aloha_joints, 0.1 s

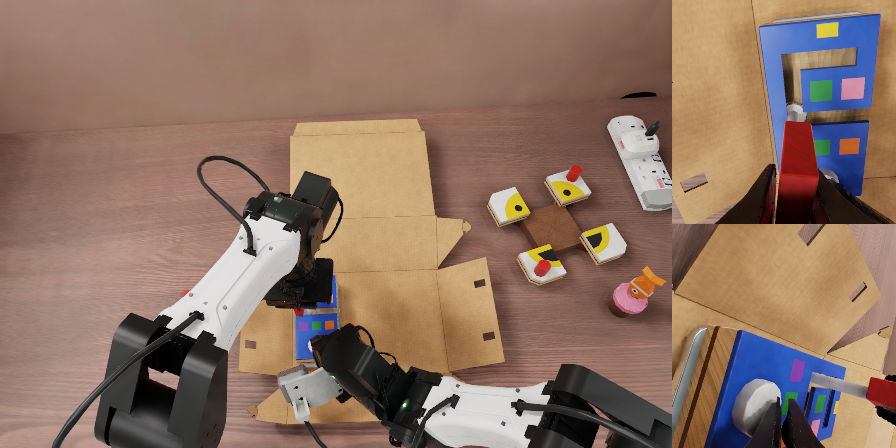R joints 57 100 40 22 14 -71, 269 82 61, 61 49 -62, 58 26 77, 0. L joints -25 110 84 -65 0 -18, 323 108 98, -1 1 -100, -9 -100 -1, 15. Camera 10 55 898, 49 -1 -87, -4 -100 -1
[-0.441, 1.911, 1.462, -1.141, 0.004, -0.318, 0.16, 0.989, 1.752, 0.693, 0.377, 0.239, -1.234, 0.00]

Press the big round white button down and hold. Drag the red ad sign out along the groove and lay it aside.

[-0.451, 1.923, 1.473, -1.145, 0.000, -0.434, 0.14, 0.989, 1.752, 0.693, 0.377, 0.239, -1.234, 0.00]
